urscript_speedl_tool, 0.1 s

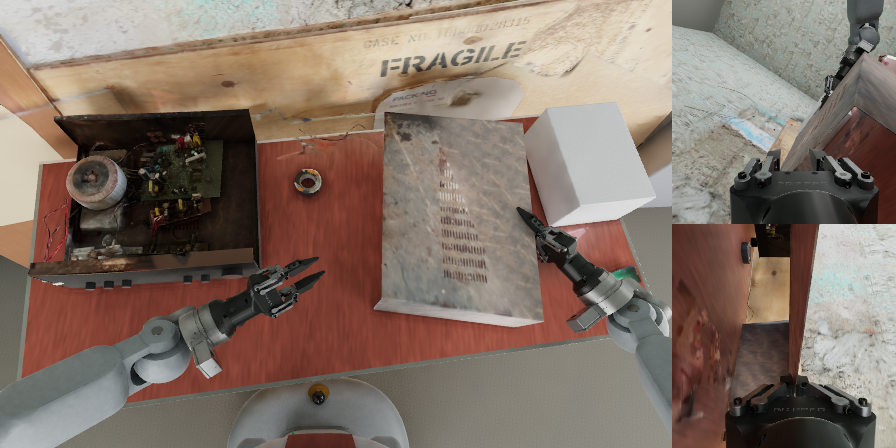R 403 802 326, -63 0 77, 0 -100 0, 3. L -3 752 192, 88 -8 47, 32 83 -45, 36. Camera 936, 4 94 34, 100 -4 0

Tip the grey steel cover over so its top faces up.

speedl(in_tool([-0.002, -0.006, 0.001, 0.00, 0.00, 0.00]), a=5) # right
rq_move(255) # right
speedl(in_tool([0.000, 0.000, 0.000, 0.00, 0.00, 0.00]), a=5) # left
rq_move(168) # left
